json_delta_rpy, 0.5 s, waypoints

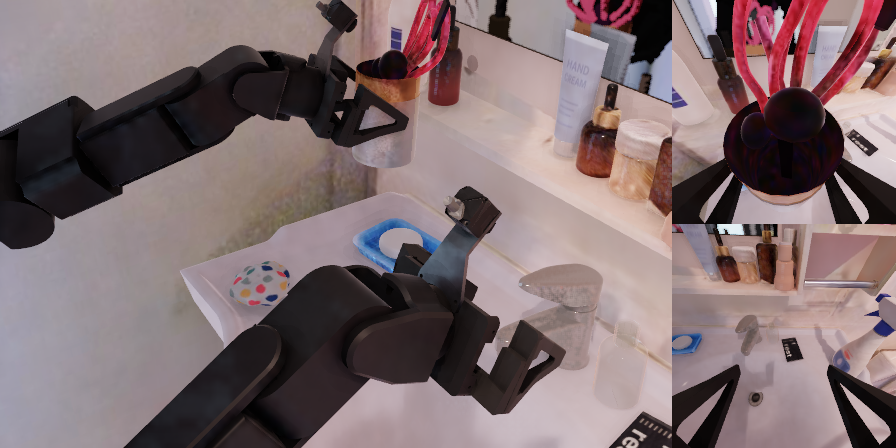R 443 -239 233, 92 -3 -39, -2 -100 3, 99. L 562 91 274, 91 -27 -32, -28 -96 1, 74. Camera 52 -587 636, 47 71 -52, 84 -55 0

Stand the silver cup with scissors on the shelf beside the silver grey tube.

{"right": {"position": {"x": 0.5, "y": 0.8, "z": 2.2}}, "left": {"position": {"x": 9.7, "y": -32.0, "z": 55.4}, "rotation": {"roll": 0.2, "pitch": -2.0, "yaw": -7.7}, "grip": 0.33}}
